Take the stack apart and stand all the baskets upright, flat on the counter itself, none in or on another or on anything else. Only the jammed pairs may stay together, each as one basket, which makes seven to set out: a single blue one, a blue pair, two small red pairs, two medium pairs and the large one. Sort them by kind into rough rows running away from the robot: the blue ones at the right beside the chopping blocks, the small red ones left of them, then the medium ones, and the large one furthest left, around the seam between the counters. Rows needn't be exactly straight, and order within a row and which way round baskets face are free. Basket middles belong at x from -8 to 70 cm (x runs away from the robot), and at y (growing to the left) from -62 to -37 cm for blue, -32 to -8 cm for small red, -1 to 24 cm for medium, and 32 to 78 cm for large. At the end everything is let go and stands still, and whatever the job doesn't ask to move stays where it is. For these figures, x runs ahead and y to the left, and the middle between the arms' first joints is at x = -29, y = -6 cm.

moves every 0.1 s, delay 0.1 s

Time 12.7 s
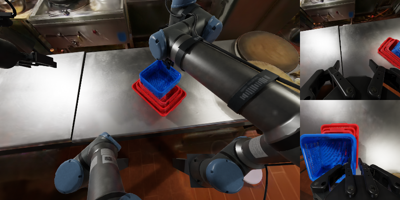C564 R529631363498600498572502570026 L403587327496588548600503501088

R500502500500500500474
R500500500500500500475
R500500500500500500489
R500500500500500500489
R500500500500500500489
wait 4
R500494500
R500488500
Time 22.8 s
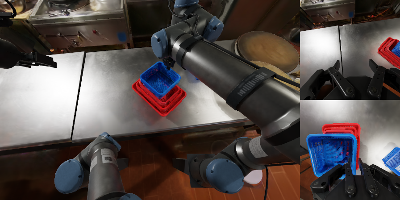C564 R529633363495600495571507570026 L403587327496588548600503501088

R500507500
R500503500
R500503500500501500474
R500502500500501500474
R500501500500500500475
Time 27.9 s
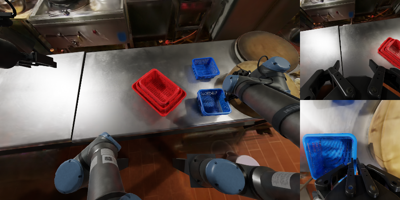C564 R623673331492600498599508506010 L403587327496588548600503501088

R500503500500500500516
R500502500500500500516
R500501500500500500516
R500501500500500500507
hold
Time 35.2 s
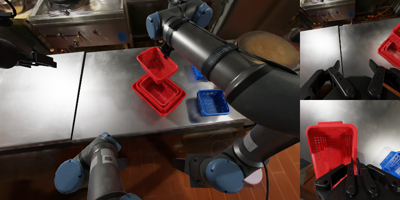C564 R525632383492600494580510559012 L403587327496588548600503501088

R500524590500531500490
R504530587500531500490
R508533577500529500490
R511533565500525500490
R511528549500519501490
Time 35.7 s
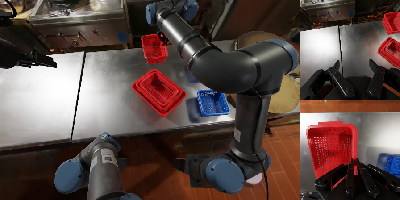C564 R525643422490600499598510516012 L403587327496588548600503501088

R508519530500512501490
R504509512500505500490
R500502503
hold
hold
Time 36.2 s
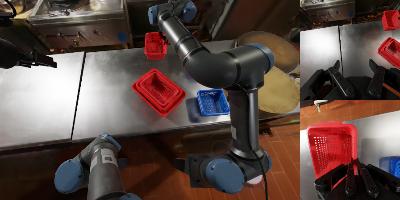C564 R529651436490599501599510498012 L403587327496588548600503501088

hold
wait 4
R500523501
R500564501
R501581499
R501554498
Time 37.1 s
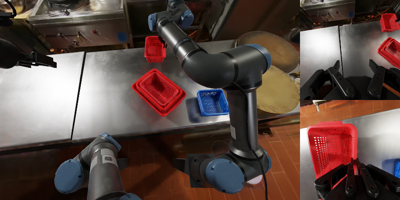C564 R528664436490599501599510498012 L403587327496588548600503501088

R501516499
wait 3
R500505500
R500511500
R500512500
R500509500
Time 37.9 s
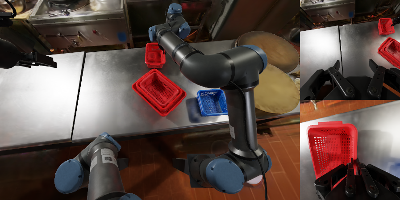C564 R529674436490599501599510498011 L403587327496588548600503501088

R500504500500500500515
R500502500500500500515
R500501500500500500515
R500501500500500500506
hold
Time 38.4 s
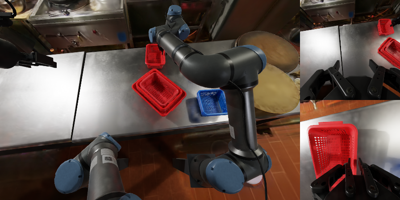C564 R529676436490599501599510498026 L403587327496588548600503501088

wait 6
R500475500
R500451500
R500440481
R499448461
R499471465
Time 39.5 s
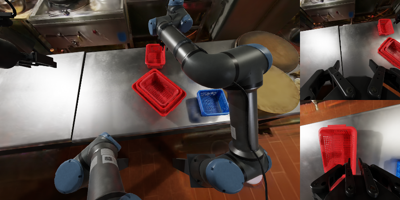C564 R529662432490600500599510498026 L403587327496588548600503501088

R499485486
R500497501
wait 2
R499498497500499500500
R495496486500494500500
R491493470500488499500
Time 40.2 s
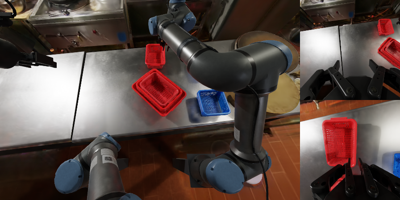C564 R528657425490600500599510499026 L403587327496588548600503501088

R487491453501482498500
R487490440502478497500
R489492429502474497500
R493495422502472496500
R499499419502471496500
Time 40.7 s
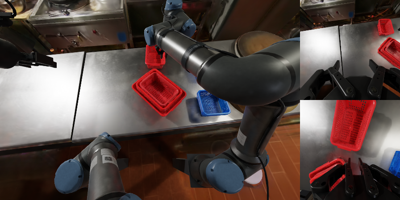C564 R524654404493600499596507526026 L403587327496588548600503501088

R504502420502472497500
R508505426501475497500
R509507435500478497500
R509507450500483498500
R506505469501489499500
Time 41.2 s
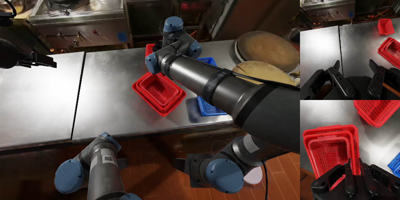C564 R526655369499600499578501563026 L403587327496588548600503501088

R503502487501496500500
R500500497
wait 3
R500505499
R501510498
R501515498
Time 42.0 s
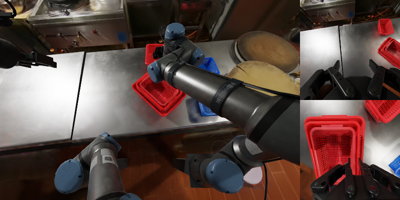C564 R527657362500600500572500570026 L403587327496588548600503501088

R501517499
R500513500
R500508500
R500503500500500500474
R501503499500500500474
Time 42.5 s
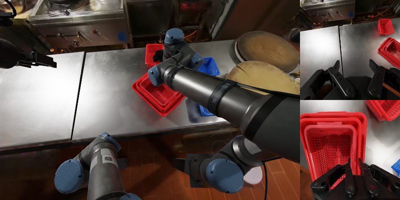C564 R527662361500600500572500570026 L403587327496588548600503501088

R501502499499500500475
R501502499499500500490
R500501499499500499490
R500502500500500499490
hold
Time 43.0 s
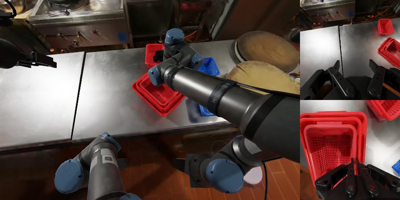C564 R528662361500600500572500569010 L403587327496588548600503501088

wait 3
R500495499
R500489499
R500466500
R499446501
R499432501
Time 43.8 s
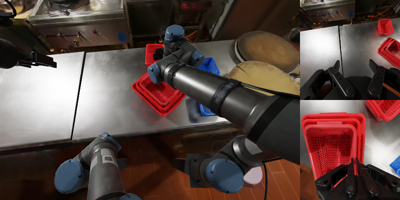C564 R528655361501600499572500569010 L403587327496588548600503501088

R500433500
R500458500
R500482500
hold
hold
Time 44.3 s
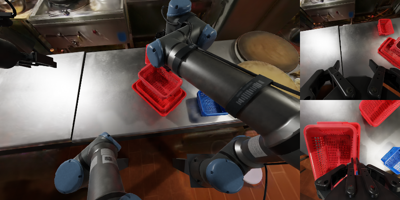C564 R528635361500600500572500569010 L403587327496588548600503501088

hold
R503499508500503500490
R513497528500511500490
R530495557500523500490
R549496580500533500490
R567500591500539500490
R580505590500540500490
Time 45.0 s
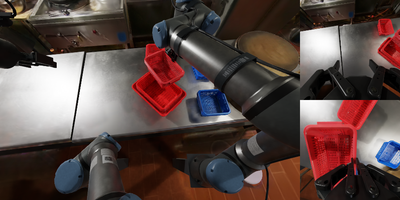C564 R540634382500600500589500545010 L403587327496588548600503501088

R584509580500537500490
R575511562500531500490
R553509538499521500490
R525505516499510500490
R506502504
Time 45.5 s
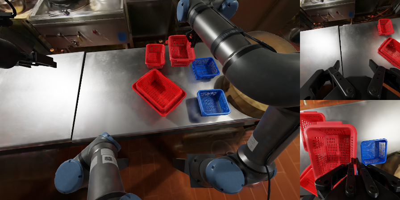C564 R571637411500600500600500499010 L403587327496588548600503501088

hold
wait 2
R499520502
R499561504
R500599501
R501592497
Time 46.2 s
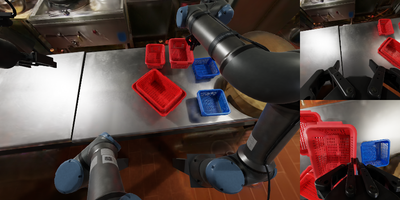C564 R571650413500600500600500498010 L403587327496588548600503501088

R501550496
R500513498
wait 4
R500505500
R500510500
R500511500
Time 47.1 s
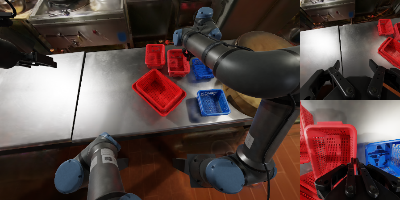C564 R571668412500600499600500498010 L403587327496588548600503501088

R500509500
R500505500500500500516
R500503500500500500516
R500501500500500500516
R500501500500500500507
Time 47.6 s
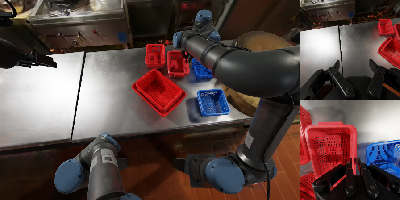C564 R571671412500600499600500498022 L403587327496588548600503501088

hold
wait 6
R500476500
R500451500
R519440495500500500540
R538449490501500500540
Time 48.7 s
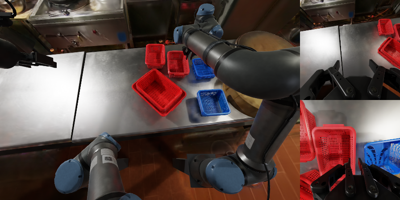C564 R572661411500600499600500498026 L403587327496588548600503501088

R553458485501500500540
R552457485501500500540
R534472490500500500536
R515486497500500500523
R501498501500500500510
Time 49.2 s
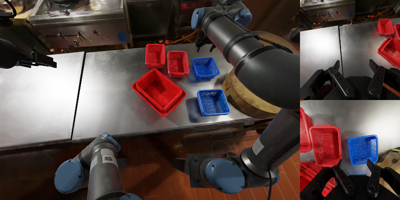C564 R590645406500600499600500498078 L403587327496588548600503501088

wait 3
L501501501
L503503503500499498500
L506507507499498497500
L510511511498497495500
L515515515497496494500
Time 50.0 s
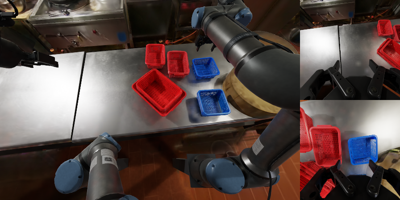C564 R590644406500600499600500498088 L404588328497588548600502502088

L519519518497494492500
L524523520496493491500
L529526522495492491500
L534529522494492490500
L540532523493491490500
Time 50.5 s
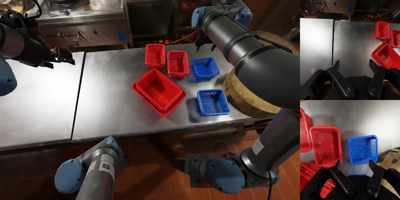C564 R590644406500600499600500498088 L415597337505591542599489513088

L544535521493491490500
L550537520492490491500
L554539517491489492500
L558541514491489493500
L561542510491489494500
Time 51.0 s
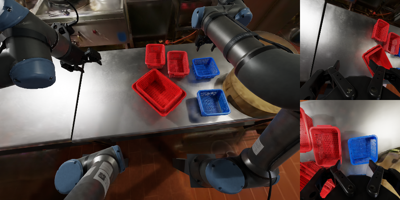C564 R590644406500600499600500498088 L437613346512594532593478530088

L563543505491489495500
L564543500491488495500
L563544495491489496500
L562543491492489497500
L560541488492490499500
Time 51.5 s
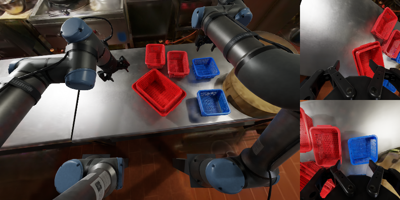C564 R590644406500600499600500498088 L465633347515596522584476549088

L557539484493490500500
L551536482494491500500
L546534481495491500500
L540530481495492500500
L534526482496493501500
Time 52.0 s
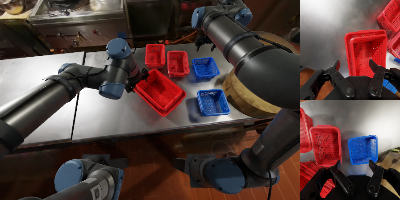C564 R590644406500600499600500498088 L487648341513598515576480562088

L527520484497495501500
L520515488498496501500
L512510493
L505505497
L501502499
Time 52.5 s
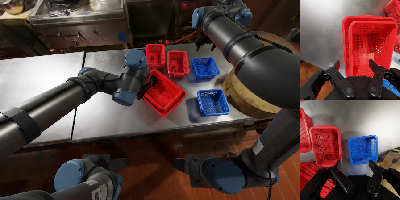C564 R590644406500600499600500498088 L499656334511599511571484569088

hold
hold
hold
L501506499500500500460
L501512498500500500460
L501511498500500500460
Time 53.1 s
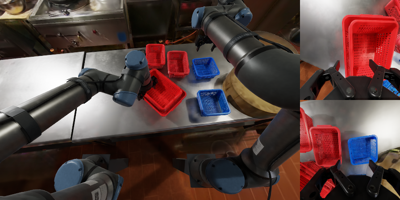C564 R590644406500600499600500498088 L499658334511599511571484569079

L500511499500500500460
L500513500500500500472
L500517500500500500479
L500512500500500500494
L500506500
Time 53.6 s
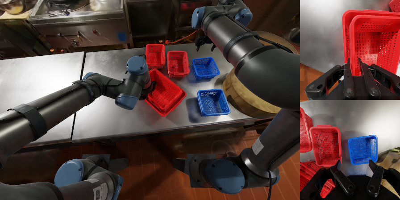C564 R590644406500600499600500498088 L499664334511599511571484569026

L500503500
L500502500500500500474
L500502500500500500474
L500501500500500500475
L500501500500500500489
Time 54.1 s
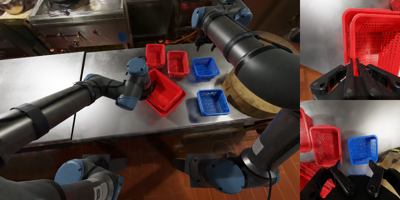C564 R590644406500600499600500498087 L499665334511599511571484569011

L500500500500500500489
L500500500500500500489
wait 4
L500494500
L500488500
L500467500
L501450501
L498439504
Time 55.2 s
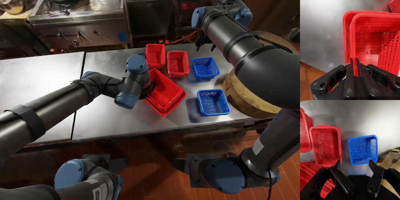C564 R590644406500600499600500498087 L499662333511599511571485569011

L496442506
L483450518
L474457528
L466463536
L467463536
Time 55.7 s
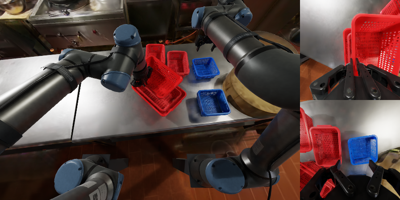C564 R590644406500600499600500498087 L494638339511599511571485569011

L467463536
L467463535
L479476522
L491490510
hold
